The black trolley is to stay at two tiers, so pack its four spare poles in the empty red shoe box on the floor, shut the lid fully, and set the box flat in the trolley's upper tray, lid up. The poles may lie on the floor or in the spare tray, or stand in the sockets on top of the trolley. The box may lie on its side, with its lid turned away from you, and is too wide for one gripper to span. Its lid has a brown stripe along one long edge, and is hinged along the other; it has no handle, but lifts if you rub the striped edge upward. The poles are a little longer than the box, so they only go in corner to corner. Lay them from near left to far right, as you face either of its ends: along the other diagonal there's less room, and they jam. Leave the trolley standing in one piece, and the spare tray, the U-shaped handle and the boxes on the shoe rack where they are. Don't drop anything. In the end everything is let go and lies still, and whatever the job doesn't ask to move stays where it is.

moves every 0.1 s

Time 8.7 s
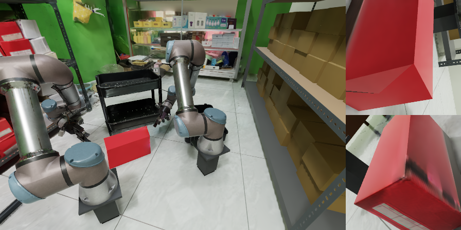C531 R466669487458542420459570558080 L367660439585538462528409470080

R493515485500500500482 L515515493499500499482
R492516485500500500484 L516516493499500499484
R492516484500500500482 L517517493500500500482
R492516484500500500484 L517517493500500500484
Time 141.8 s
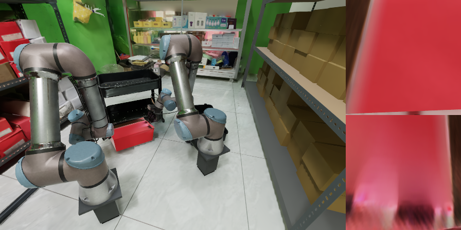C531 R449678508451587491447479582000 L385677465529587540554520418000

R497497497 L502496502
R497498497 L502497502
R497498497 L502497502
R497498497 L502497503
R497498497 L502497503
R497498497 L502497503
R497498497 L502497503
R497498497 L502497503
R497498497 L502497503
R497498497 L502497503
R497492497 L502491503
R497486497 L502485503
R497481497 L502479503
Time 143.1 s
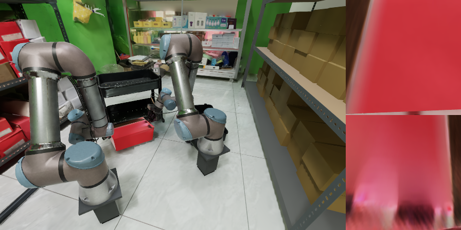C531 R449676508451587491447479582000 L385676465529587540554520418000

R497477497 L502475502
R497477497 L502475502
R497476497 L502474502
R497475496 L502474502
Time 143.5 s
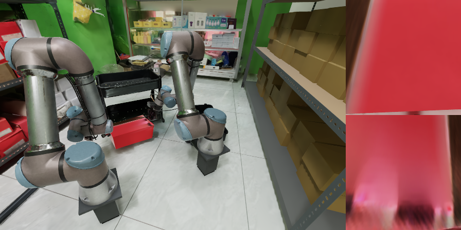C531 R449672508451587491447479582000 L385671465529587540554520418000

R497474496 L502473502
R497474496 L502473502
R497475497 L502474502
R497475497 L502474502
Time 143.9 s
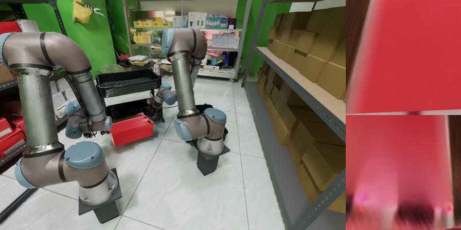C531 R449665508451587491447479582000 L385665465529587540554520418000

R497475497 L502474503
R497474497 L502473503
R497473497 L502472503
R497475497 L502474503
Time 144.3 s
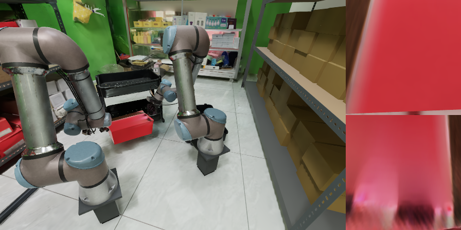C531 R450660507451587491447479582000 L385660465529587540554520418000

R497474498 L502473503
R497474498 L502473503
R497474498 L502472503
R497473498 L502472503
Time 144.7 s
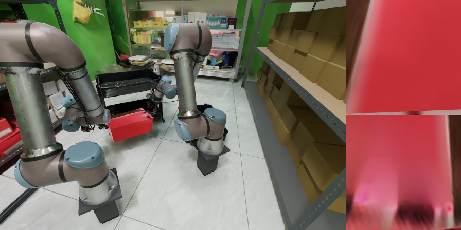C531 R450654507451587491447479582000 L385654465529587540554520418000

R498475498 L502473503
R498475498 L503473503
R498475498 L503473504
R498474499 L503473504
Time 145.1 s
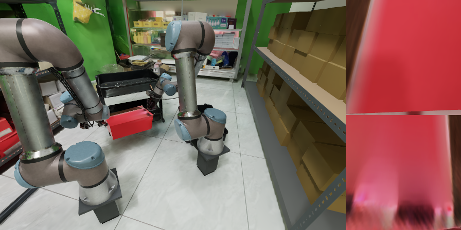C531 R450649507451587491447479582000 L385648465529587540554520418000

R498473499 L503472504
R498475499 L503474504
R498474499 L503473504
R498474499 L503473504
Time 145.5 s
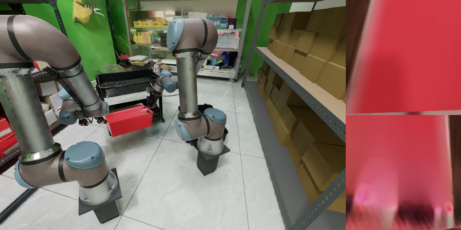C531 R450643508451587491447479582000 L386643465529587540554520418000

R499474500 L504472504
R499473500 L504472504
R499475500 L504473504
R499475500 L504473504
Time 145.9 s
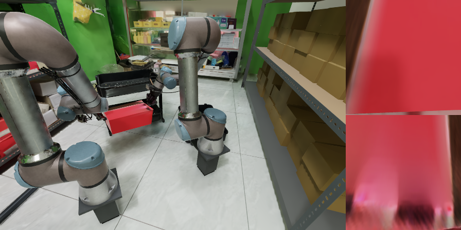C531 R450638508451587491447479582000 L386638466529587540554520418000

R499475500 L503473504
R499474500 L504473505
R499473500 L504472505
R499474500 L504473505
